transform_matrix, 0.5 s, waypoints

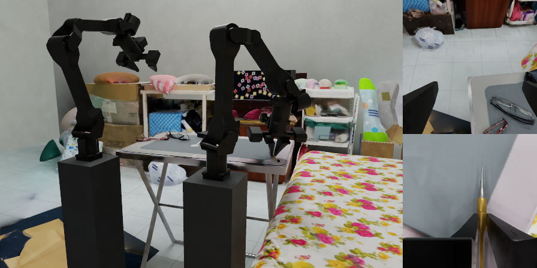R 257 -334 16, 28 18 -94, 48 -88 -3, 7. L 354 227 293, 78 -1 -62, -1 -100 1, 86. Camera -792 -541 294, 89 40 -20, 41 -91 0
right matrix: 0.833 0.479 0.278 0.257 0.444 -0.877 0.181 -0.334 0.331 -0.027 -0.943 0.016; gripper: 0.007
left matrix: 0.623 -0.008 0.782 0.354 0.002 -1.000 -0.011 0.227 0.782 0.009 -0.623 0.293; gripper: 0.086

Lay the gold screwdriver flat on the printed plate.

right matrix: 0.833 0.479 0.278 0.257 0.444 -0.877 0.181 -0.335 0.331 -0.027 -0.943 0.035; gripper: 0.001
left matrix: 0.623 -0.008 0.782 0.354 0.002 -1.000 -0.012 0.227 0.782 0.009 -0.623 0.293
